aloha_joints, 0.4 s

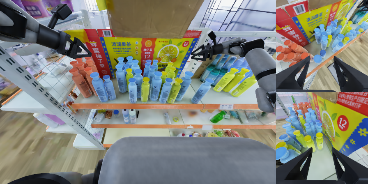R joints -38 47 -2 -76 25 18 -86, 630 -291 249, 32 84 -44, 93 -36 0, 56. L joints -96 98 -74 -116 79 36 -32, 440 288 344, 63 -44 -64, -57 -82 0, 69. Torso joints 704. Base. Camera 66 60 494, 69 0 -72, 1 -100 0
[-1.667, 1.708, -1.291, -2.024, 1.382, 0.625, -0.557, 0.77, -0.669, 0.814, -0.036, -1.322, 0.430, 0.309, -1.499, 0.63, 0.704, 0.000, 0.000, 0.000]

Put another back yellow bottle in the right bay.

[-1.667, 1.708, -1.291, -2.024, 1.382, 0.625, -0.557, 0.78, -0.709, 0.691, -0.119, -1.261, 0.376, 0.247, -1.510, 0.64, 0.704, 0.000, 0.000, 0.002]
